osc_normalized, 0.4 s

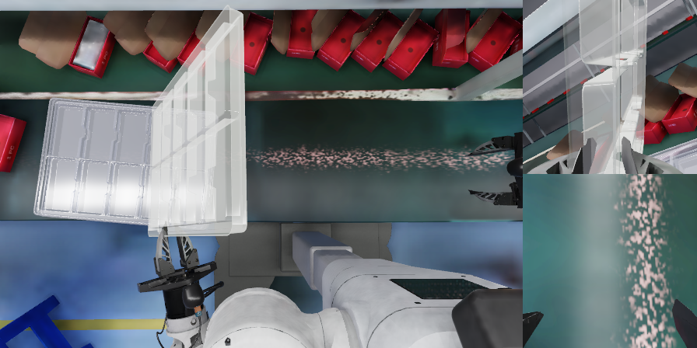R 216 -275 128, 1 47 -88, 100 -2 0, 82. L 109 367 221, 98 20 3, 18 -83 -52, 21. Camera 156 194 870, 8 0 -100, -1 -100 0

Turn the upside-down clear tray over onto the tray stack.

[0.000, 0.000, 0.000, 0.000, 0.000, 0.000, -1.00, 0.054, 0.391, 0.011, -0.630, -0.066, 0.047, 1.00]
